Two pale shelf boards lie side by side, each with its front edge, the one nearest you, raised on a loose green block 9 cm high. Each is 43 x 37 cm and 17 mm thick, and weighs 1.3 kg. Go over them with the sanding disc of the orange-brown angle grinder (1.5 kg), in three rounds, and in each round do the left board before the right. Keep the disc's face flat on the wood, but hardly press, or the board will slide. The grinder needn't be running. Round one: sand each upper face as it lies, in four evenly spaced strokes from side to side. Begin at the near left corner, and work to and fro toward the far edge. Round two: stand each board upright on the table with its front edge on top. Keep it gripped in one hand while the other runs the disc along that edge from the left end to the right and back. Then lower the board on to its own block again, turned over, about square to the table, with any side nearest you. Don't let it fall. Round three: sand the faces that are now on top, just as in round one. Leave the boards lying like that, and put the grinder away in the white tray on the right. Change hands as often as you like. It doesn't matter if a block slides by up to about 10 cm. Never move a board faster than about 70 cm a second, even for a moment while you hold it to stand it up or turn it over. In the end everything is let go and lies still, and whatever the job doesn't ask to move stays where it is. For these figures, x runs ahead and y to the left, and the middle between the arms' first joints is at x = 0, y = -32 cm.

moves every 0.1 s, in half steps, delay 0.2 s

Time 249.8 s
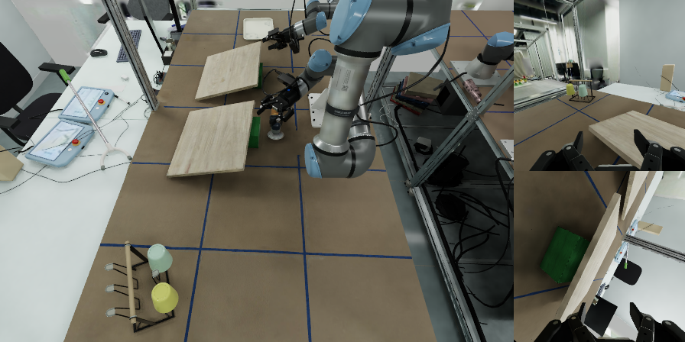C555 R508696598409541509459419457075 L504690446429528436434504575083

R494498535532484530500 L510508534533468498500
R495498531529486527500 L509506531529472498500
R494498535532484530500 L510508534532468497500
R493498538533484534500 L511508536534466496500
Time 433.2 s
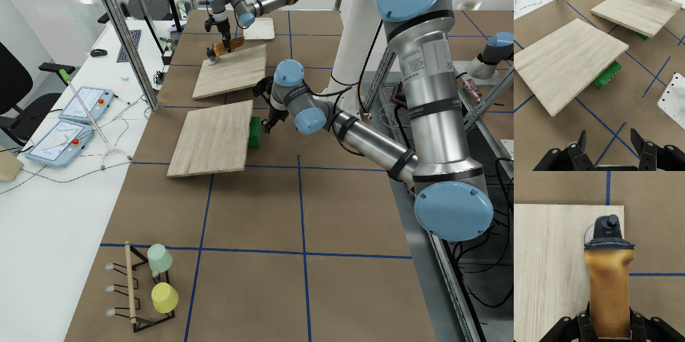C555 R456723631518598500504500600055 L515681427493595531575484564074

R454514506
R454514506
R462512505
R472508492
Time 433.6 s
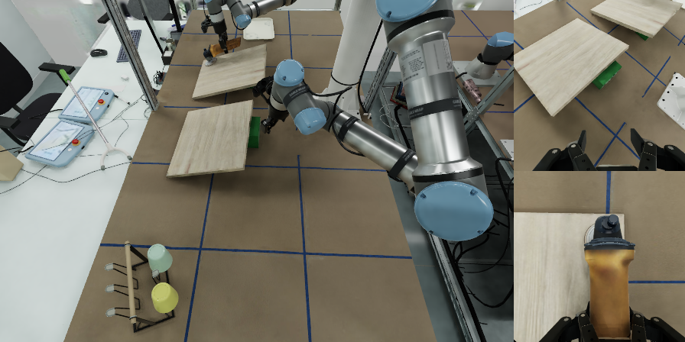C555 R451724632518598500504500600055 L515681427493595531575484564074

R483504478
R490502467
R494502458
R498504452
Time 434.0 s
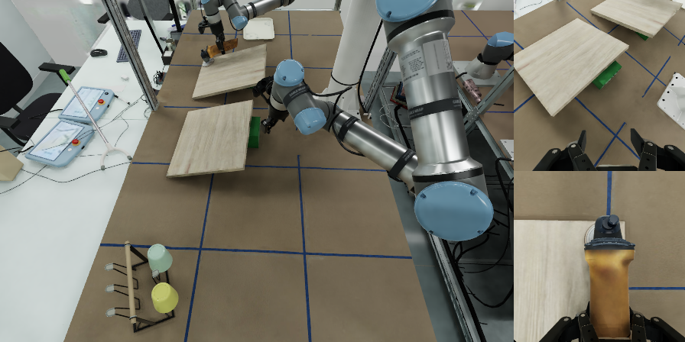C555 R447725631518598500505500600055 L515681427493595531575484564074

R500504450499500498490
R500502450
R499502448
R501502456
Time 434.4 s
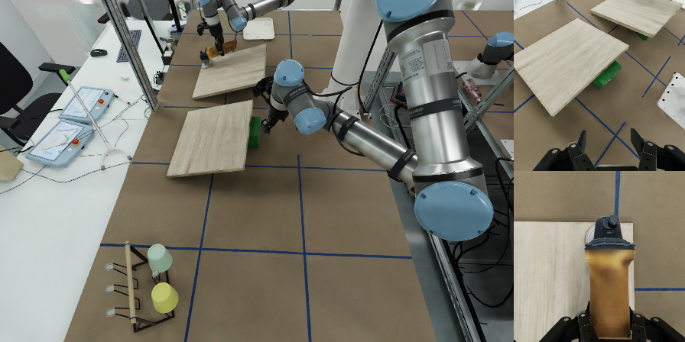C555 R447725625518598499505500600055 L515681427493595531575484564074

R501502456
R501502456
R501502454
R500502452
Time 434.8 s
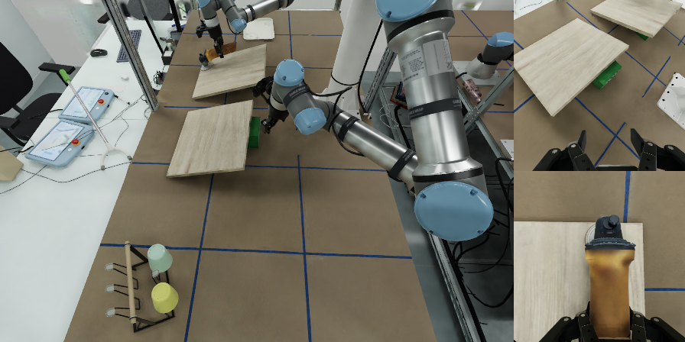C555 R446725620519598499505500600055 L515681427493595531575484564074

R500502452
R502502449
R502502449
R502502449
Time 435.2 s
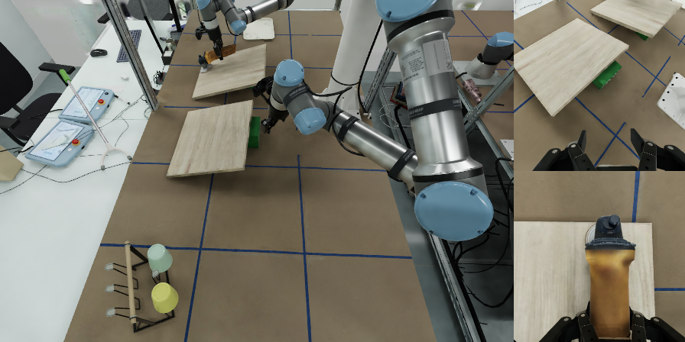C555 R446725614519598499505500600055 L515681427493595531575484564074

R502502458
R502502458
R499502456
R501504454
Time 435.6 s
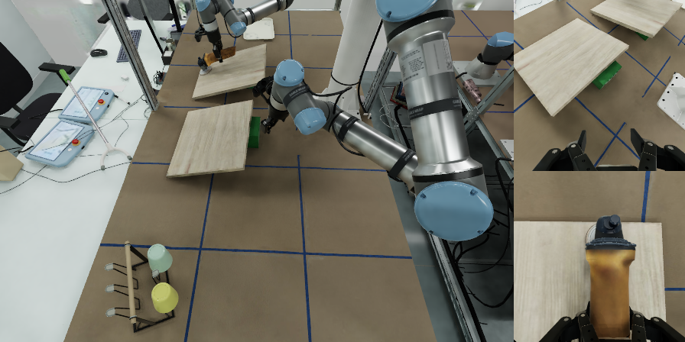C555 R446725609519598499505500600055 L515681427493595531575484564074

R500502450
R500502450
R499502448
R499502448
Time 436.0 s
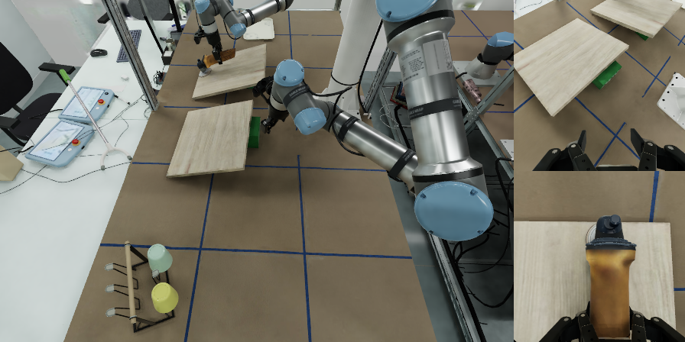C555 R445725602519598499505500600055 L515681427493595531575484564074

R501502448
R501502456
R501502456
R501502456
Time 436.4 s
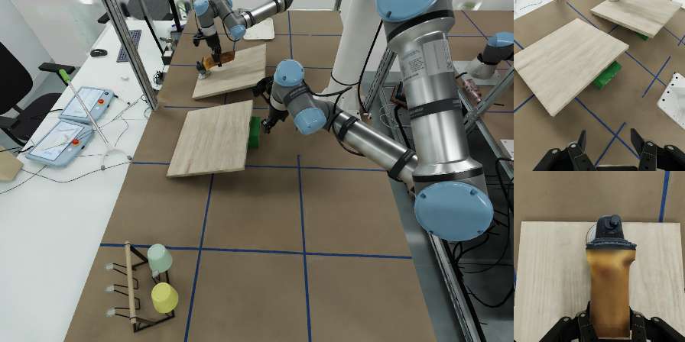C555 R445725597519598499505500600055 L515681427493595531575484564074

R501502454
R500502452
R500502450
R502502449
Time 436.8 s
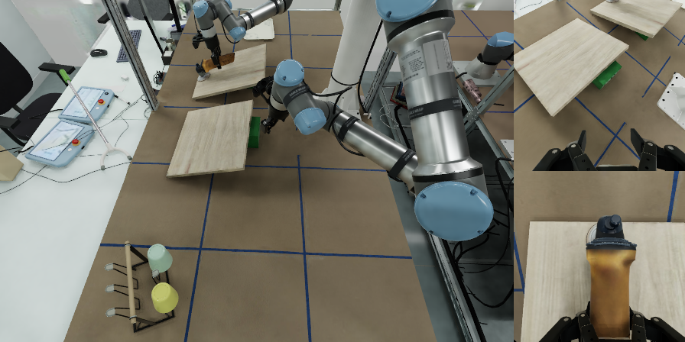C555 R445725592519598499505500600055 L515681427493595531575484564074

R501502448499500498490
R501502448
R501502456
R501502456
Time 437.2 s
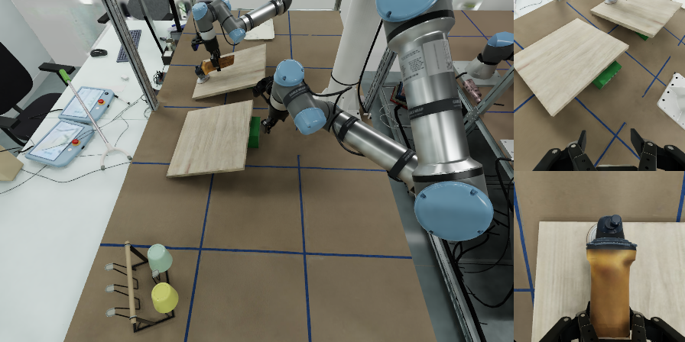C555 R445725586519598499505500600055 L515681427493595531575484564074

R501502456
R500502452
R500502450
R502502449
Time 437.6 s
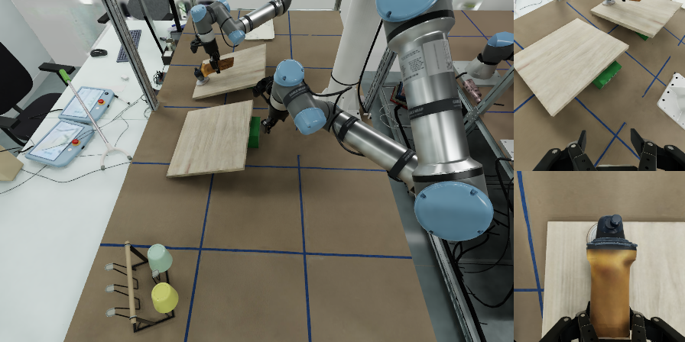C555 R444725581520598499505500600055 L515681427493595531575484564074

R501502448
R501502448
R501502448
R501502456
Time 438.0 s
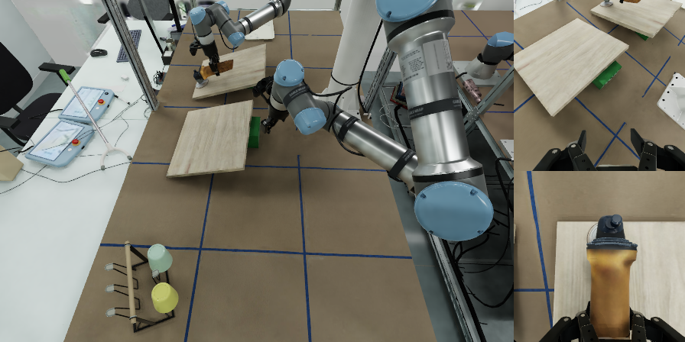C555 R444725575520598499505500600055 L515681427493595531575484564074

R501502456
R501502456
R501502454
R500502450
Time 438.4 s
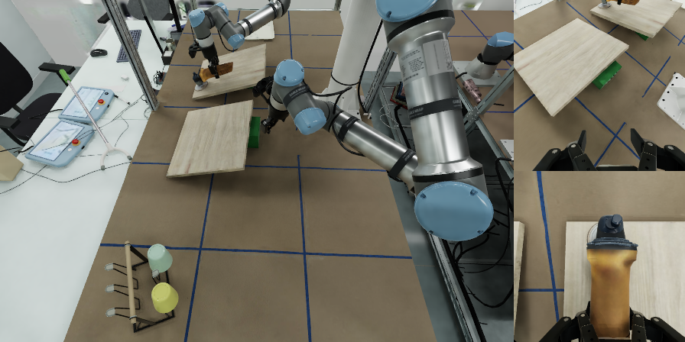C555 R444725570520598499505500600055 L515681427493595531575484564074

R499502448
R501502448
R501502448
R501502448
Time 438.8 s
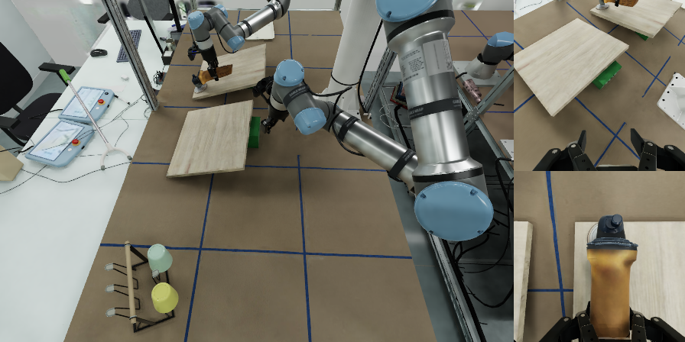C555 R443725565520598499505500600055 L515681427493595531575484564074

R501502456
R499500469502498506490
R498498480502498512490
R495496489502500522490
